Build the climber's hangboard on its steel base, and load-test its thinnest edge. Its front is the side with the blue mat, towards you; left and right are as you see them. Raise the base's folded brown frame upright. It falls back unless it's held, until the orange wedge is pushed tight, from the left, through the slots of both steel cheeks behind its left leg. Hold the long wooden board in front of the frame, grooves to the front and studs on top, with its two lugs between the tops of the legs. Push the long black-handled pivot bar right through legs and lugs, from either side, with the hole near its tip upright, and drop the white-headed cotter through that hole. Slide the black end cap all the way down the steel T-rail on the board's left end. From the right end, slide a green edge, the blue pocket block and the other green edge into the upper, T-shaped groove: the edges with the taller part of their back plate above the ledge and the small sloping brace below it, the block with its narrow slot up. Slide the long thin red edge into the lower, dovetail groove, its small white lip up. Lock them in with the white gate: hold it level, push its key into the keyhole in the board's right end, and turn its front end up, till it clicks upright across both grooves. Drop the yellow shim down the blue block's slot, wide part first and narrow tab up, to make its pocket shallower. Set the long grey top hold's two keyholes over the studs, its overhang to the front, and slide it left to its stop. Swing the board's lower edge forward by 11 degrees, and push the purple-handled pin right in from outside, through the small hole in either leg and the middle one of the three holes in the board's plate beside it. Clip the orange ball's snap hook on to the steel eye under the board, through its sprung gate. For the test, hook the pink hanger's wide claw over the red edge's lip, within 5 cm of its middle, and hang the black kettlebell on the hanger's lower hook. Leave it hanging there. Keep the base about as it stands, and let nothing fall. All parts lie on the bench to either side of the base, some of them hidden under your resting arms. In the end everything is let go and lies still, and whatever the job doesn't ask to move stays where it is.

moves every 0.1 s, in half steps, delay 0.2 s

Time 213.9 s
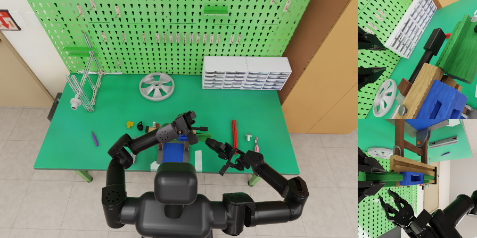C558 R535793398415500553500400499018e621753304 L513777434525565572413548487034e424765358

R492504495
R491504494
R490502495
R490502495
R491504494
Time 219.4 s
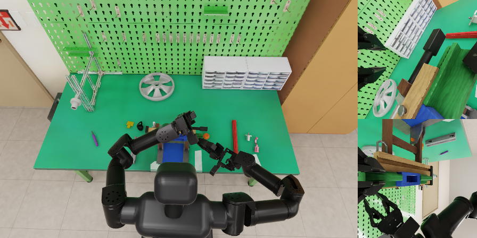C558 R522794398415500553500400500018e619757307 L513777434525565572413548487034e424765358

R477500500
R481500500
R481500500
R481500500
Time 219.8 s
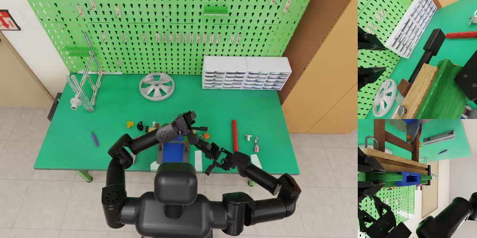C558 R516794398415500553500400500018e617760309 L513777434525565572413548487034e424765358

R484500501
R488500500
R488500500
R486500499
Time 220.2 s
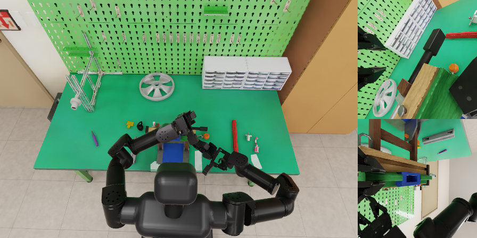C558 R512794398415500553500400500018e616762310 L513777434525565572413548487034e424765358

R488500500
R494500499
R494500499
R496500498
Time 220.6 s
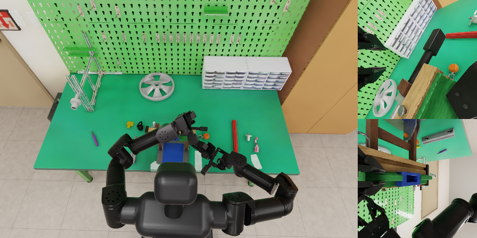C558 R511794399415500553500400500018e615762311 L513777434525565572413548487034e424765358

R496500498
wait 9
R497500499500500500514
R497500499500500500512
R501500502500500500509
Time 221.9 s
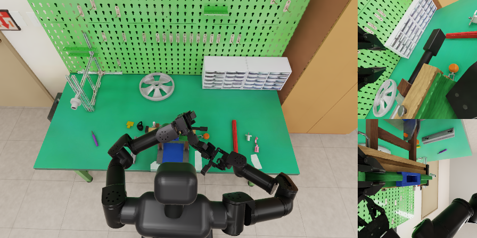C558 R510793398415500553500400500019e615762311 L513777434525565572413548487034e424765358

R504502502
R504502502
hold
hold
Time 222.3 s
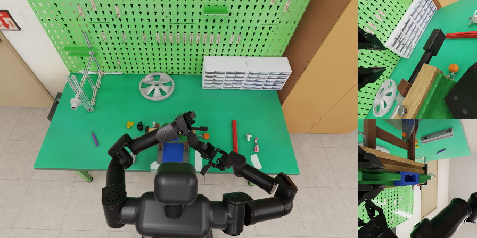C558 R510793398415500553500400500029e616762311 L513777434525565572413548487034e424765358

R521500489
R540500478
R548502471
R547502469
R551518492499500487500
R557536517498500473500
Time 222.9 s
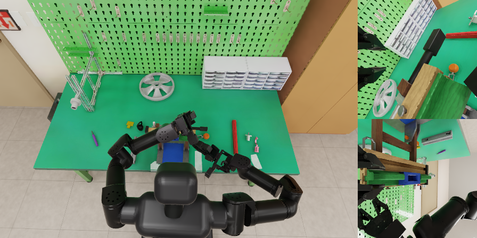C558 R517793394415499553500400499029e618758307 L513777434525565572413548487034e424765358

R552530527499502475500
R551524530501502476505
R554530528499500472505
R551526530500502474500
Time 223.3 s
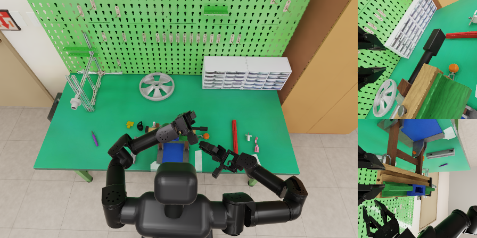C558 R527800396416514553485401501030e621754305 L513777434525565572413548487034e424765358

R551524530501502476500
R553530529499500472500
R551524530500502474500
R549522531501502476500
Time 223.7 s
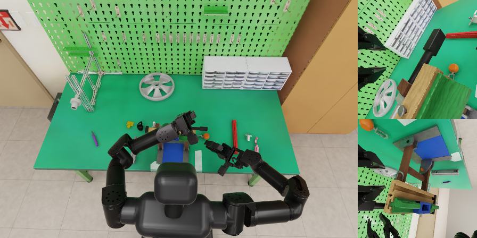C558 R537807400421530553466406502033e621752305 L513777434525565572413548487034e424765358

R551530530500500474500
R548526529500500477500
R547522530500500477506
R552528531499500472506
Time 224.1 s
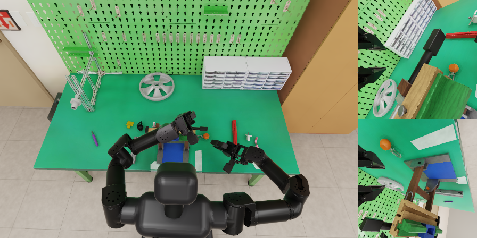C558 R548814405428545553449414503033e621751307 L513777434525565572413548487034e424765358

R547524530501502476500
R545522531501502476500
R551530530499500472500
R546526528500500477500
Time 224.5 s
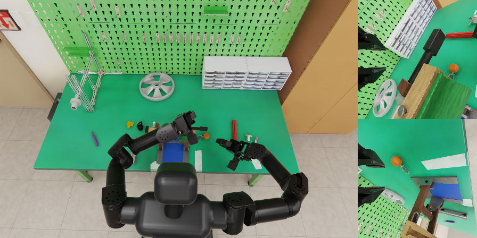C558 R558821411438558553434425504039e620751310 L513777434525565572413548487034e424765358

R546526528500500477500
R550532528499500472500
R545526527500500477500
R543526528500500477506
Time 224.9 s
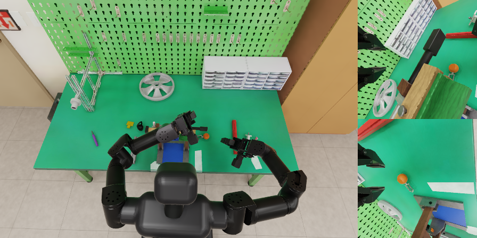C558 R571829416453571552419442505039e618753314 L513777434525565572413548487034e424765358

R551530530499502472506
R543526528500502477500
R543526528500500477500e482516525
R545530527499500475500
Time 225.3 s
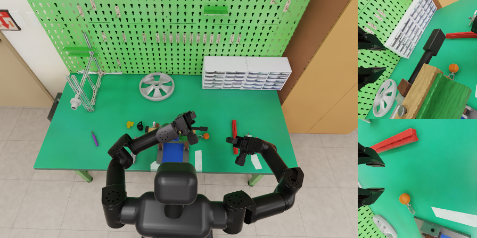C558 R580835421466578552410457506044e615754319 L513777434525565572413548487034e424765358

R539526525498500478500
R520516514499500487500
R517508516501500490500
R520514514500500488500
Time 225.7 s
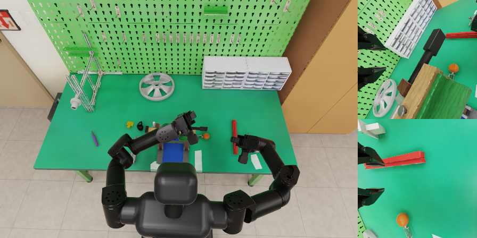C558 R589840425479583551404472506044e612756323 L513777434525565572413548487034e424765358

R520514514498500489500
R515510512499500491500
R512506512500500493500
R510506508500500493500
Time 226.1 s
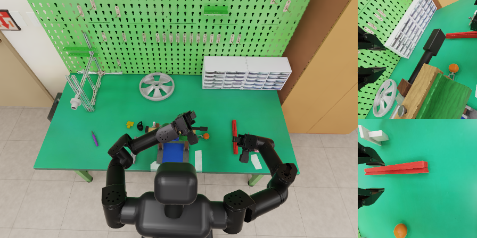C558 R593843427485585551403479506044e611757325 L513777434525565572413548487034e424765358

R511506507500500493500
R510506508
R510504508500500496500
R504502507
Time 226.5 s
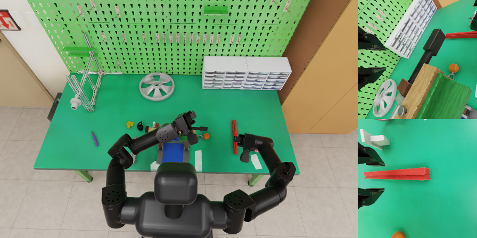C558 R596845429489585551402484506044e609758327 L513777434525565572413548487034e424765358

R500500504
hold
hold
R497498502
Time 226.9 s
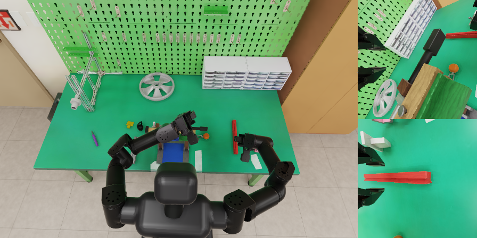C558 R597845429491586551401485507044e609758328 L513777434525565572413548487034e424765358

R497498502
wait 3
R497522514502500496500
R494546529505502492500
R488554526
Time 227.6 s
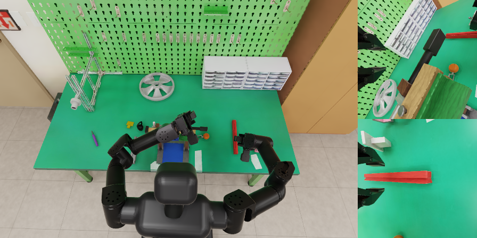C558 R597845430491585551401486506044e608758329 L513777434525565572413548487034e424765358

R490548518499500498500
R499538517
R496534517
R497518511500500500467
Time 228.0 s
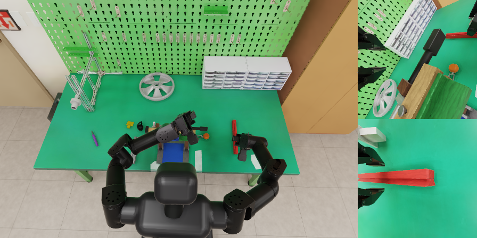C558 R596855436494585553401489507044e601763334 L513777434525565572413548487034e424765358

R498504504500500500467
R501498502502500499476
R501498502502500499488
R503500501500500500488
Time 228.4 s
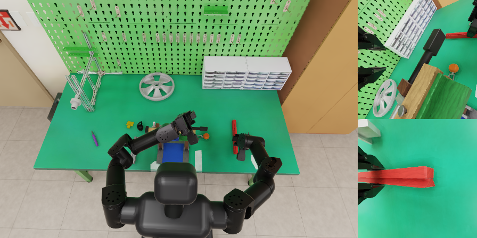C558 R595857437494585553401489506024e598764336 L513777434525565572413548487034e424765358

R503502498499502498488
R502482499
R497460499
R503436498
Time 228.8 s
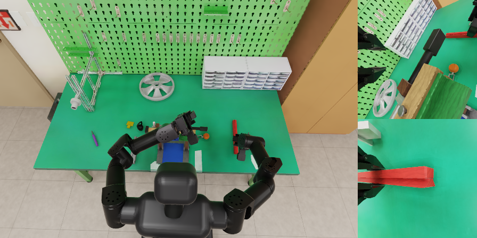C558 R595857437495585552401489507024e599764336 L513777434525565572413548487034e424765358

R505422497
R504446500
R505478504
hold
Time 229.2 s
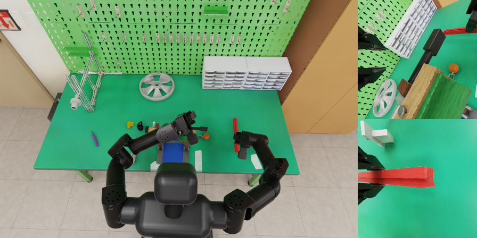C558 R595845436495585553401489507024e604759333 L513777434525565572413548487034e424765358

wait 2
R485478483496502505490
R470458467491504508490
R465446463491506508490
R478460476496504505490
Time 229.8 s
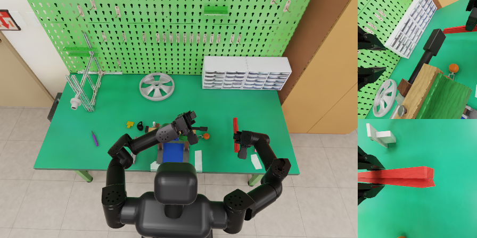C558 R593843433493586550401487508024e606758331 L513777434525565572413548487034e424765358

R477460474494504506490
R471458461491508508490 Le494486506
R464448461492506510490 Le494484506
R478464471494504506490
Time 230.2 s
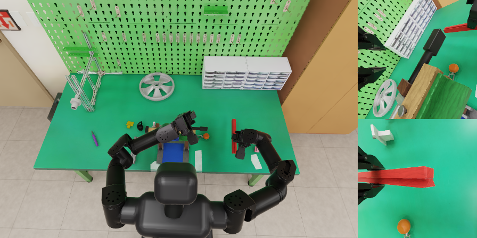C558 R587835426491589545402483514024e610755327 L513777434525565571413548487034e424764358

R478464471491506508490
R470458462487508513490
R467448462485508514490
R482466478491504508490
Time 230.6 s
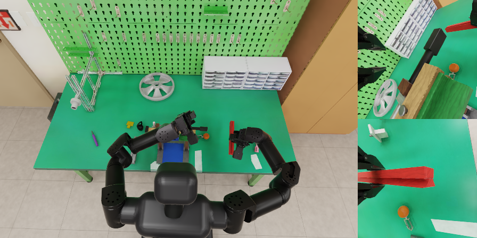C558 R580827419487591539405477520024e613753324 L513777434525565572413548487034e423763358

R480466479488506512490
R471458464480510521490
R481462477486508516490 Le494486506
R484464477484508517490 Le494484506
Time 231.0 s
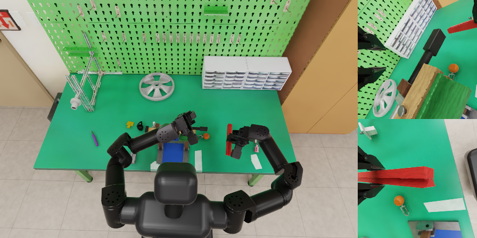C558 R574819412478593530408470527024e614751323 L513777434525565572413548487034e423763359

R471458468477510524490
R474456469475512525490 L498494482487500490500
R477460470475512525490 L497490464475500478500
R478464471475512527490 L493484462473498472500
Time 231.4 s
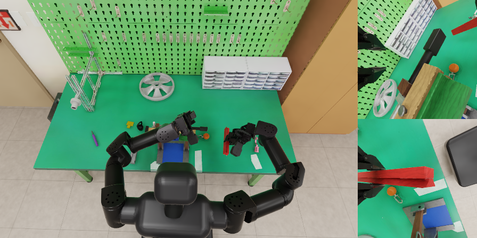C558 R567809405463592516417460540024e615749323 L513777432527567569414549486034e422762359

R478466471475512527490 L492488460472498473500
R480468472474512526490 L494490459472498473506
R479468470474512526490 L494488459472498473506
R478470471475512527490 L494490456471500471506
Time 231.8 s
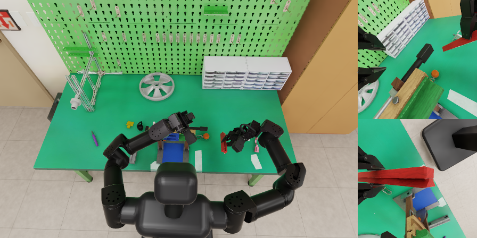C558 R562802400448585505429454553024e615749322 L512774425539573557424560476034e419765357

R476470468475510527490 L494488459471498471500
R476470465474510526490 L492490460470498474500
R475468466474512526490 L495490458470500474500
R474468465475512527490 L495492458472498473500
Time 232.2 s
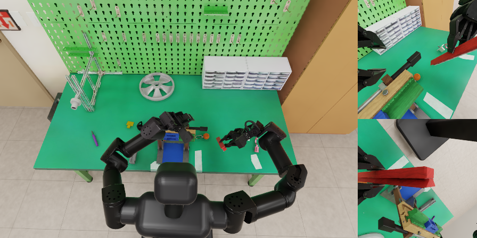C558 R557795394431573495443451567024e616749320 L512771416553573542437568462041e416770353

R473466463475510527490 L495494458472498473500
R473466463473510528490 L496496455470500474506e484526477
R471464461473512528490 L494496456470500474506e484528474
R470462459475512527490 L494498459470498474506
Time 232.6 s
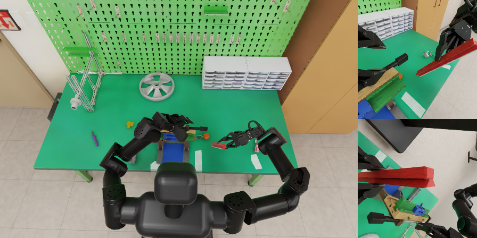C558 R551786387417555489459455579024e619748315 L511769407567569527450569448042e414776349

R470460459475512527490 L495500458469498472500
R468458459475512527490 L497502457469500472500
R466458455475512527490 L499502456472500473500
R463456455476512529490 L499504456470500474500
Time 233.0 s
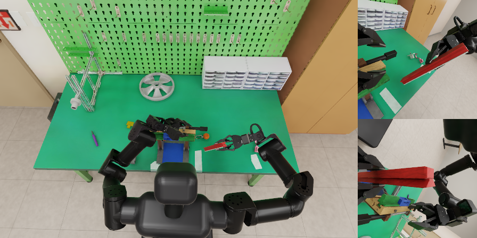C558 R544777380407535489476464590024e621745308 L510768399580559514464566434048e412782343

R466456455476512529490 L500506453470500474500
R479476470484506517490 L501506471481500484500
R479474470484506517490 L501506471481500484500
R469458465480512524490 L500504462474500476500
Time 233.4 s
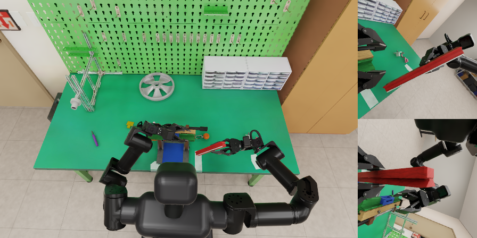C558 R537768372401513493490476596024e624741300 L509768391589545504475557422048e413791334

R477474470486508516490 L501506471481500484500e491518470
R478474469484506517490 L501510471481500484500e490516469
R470458467480510524490 L499510463476502480500
R478474471484506517490 L499512472480502486500
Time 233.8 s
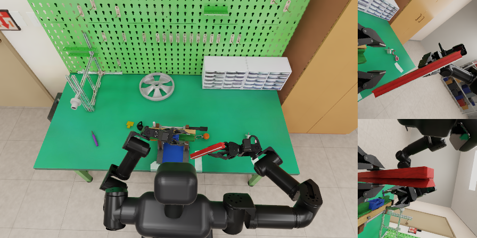C558 R532761367400500498498485599024e625739295 L508768386594533500482550415048e413795327

R493494485494502506490 L501510471481500484500
L502506461474500476500
L500514453467502473500e498526436
L500512453469502472500e495520435
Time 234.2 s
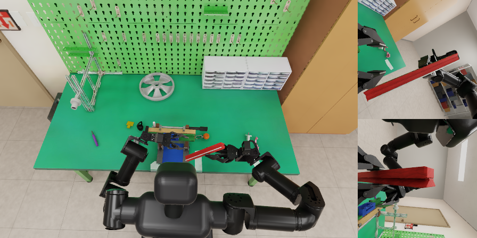C558 R529757364400491502503493600024e625737292 L507769381598520496488540409048e413800319

L498516459472500477500
L500514462474500481500
L502508468480502482500
L503504482487502490500e484498482
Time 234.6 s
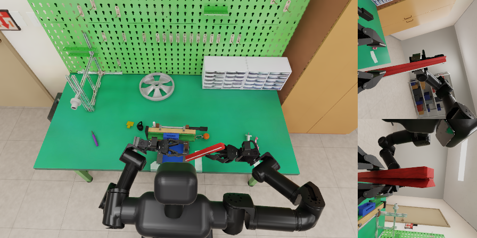C558 R529757363400491503503493600024e625737292 L506771373600501494494523403048e414804307

L505504485489502493500e478494490
L503508482490504495500
L504506479488504491500
L505506481488502491500
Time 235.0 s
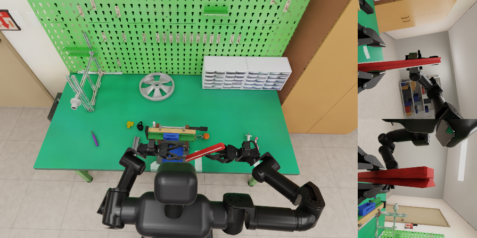C558 R529757363400491503503493600024e625737292 L506772369600492495496515401048e413805301

L505504481487502490500
L504502483489502490500e484496486
L505502490494502494500e482494497
L505508492
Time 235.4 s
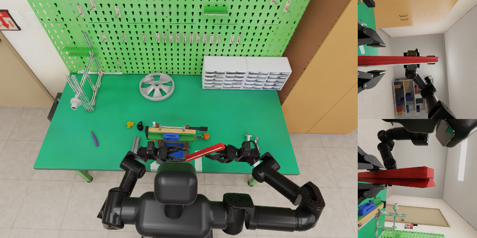C558 R529757363400491503503493600024e625737292 L505772367599485495496508400048e413806296

L507502493
L506500494
L506500494
L506500494
L505500497
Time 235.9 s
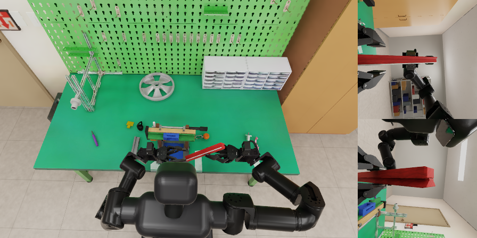C558 R529757363400491503503493600024e625737292 L505773366599484495497507400048e411805295

hold
hold
hold
hold
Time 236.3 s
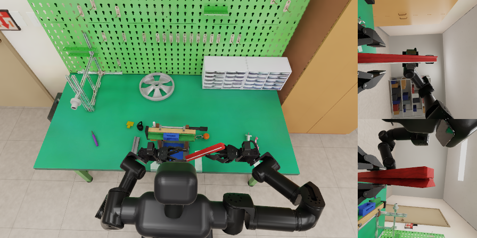C558 R529757363400491503503493600024e625737292 L506773365599484495496507400048e412805296

L522496498501500502500
L541494498
L539490495501500502500
L533492496e500498519
L528492497e495496519
L523496495
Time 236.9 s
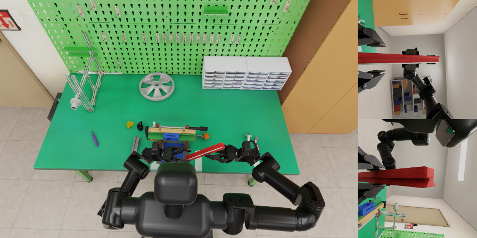C558 R529757363400491503503493600024e625737292 L512772365599485495496506400048e414806298

L520496497
L516498499
L516496499e497496514
L517498501e493496516
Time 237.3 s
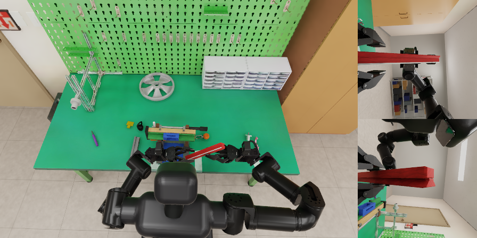C558 R529757363400491503503493600024e625737292 L517771365599486495496507400048e413805301

L516500499
L511498498
L504498500500500500463
L503498501500500500463
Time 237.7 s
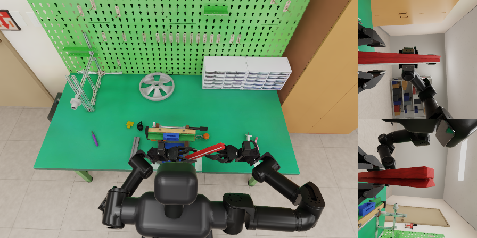C558 R529757363400491503503493600024e625737292 L520771365599486495496507400048e413805303

L500498500500500500473
L500498500502500499488
L500498500502500499488
L500498500500500500488
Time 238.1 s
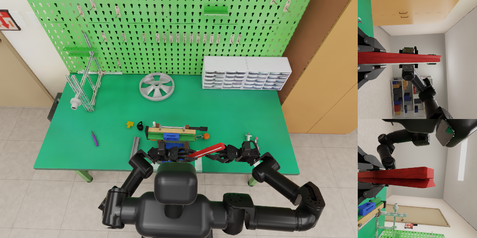C558 R529757363400491503503493600024e625737292 L520771365599486495496507400025e413805303

hold
hold
hold
hold
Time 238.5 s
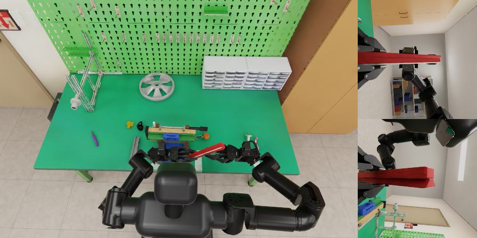C558 R529757363400491503503493600024e625737292 L520771365599486495496507400025e413805303

R500500500500500500517
R500500500500500500517
R500500500500500500514
hold
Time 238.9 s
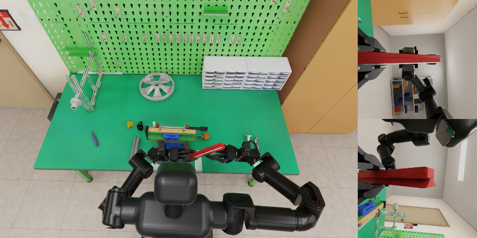C558 R529757363400491503503493600031e625737292 L520771365599486495496507400025e413805303

hold
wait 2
R523502500
R542504500
R548506501
